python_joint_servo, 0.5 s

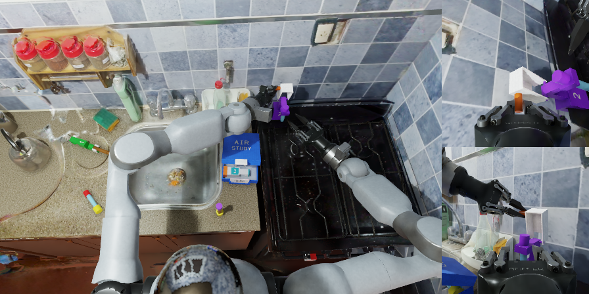R joints 23 15 -93 88 88 31 -23, 607 -321 155, 80 59 -5, 59 -81 1, 41. L joints 147 88 -95 -66 -48 22 0, 715 -260 207, 69 -59 -42, -52 0 -85, 16. Camera 21 -42 1143, 43 1 -90, -3 -100 -2
right.servo_j([0.393, 0.265, -1.624, 1.539, 1.534, 0.549, -0.403])
right.gripper.move(0.041)
left.servo_j([2.570, 1.540, -1.655, -1.150, -0.839, 0.382, -0.008])
left.gripper.move(0.016)

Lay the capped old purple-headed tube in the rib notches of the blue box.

right.servo_j([0.372, 0.081, -1.579, 1.674, 1.421, 0.488, -0.522])
right.gripper.move(0.042)
left.servo_j([2.589, 1.495, -1.712, -1.266, -0.802, 0.467, -0.040])
left.gripper.move(0.000)
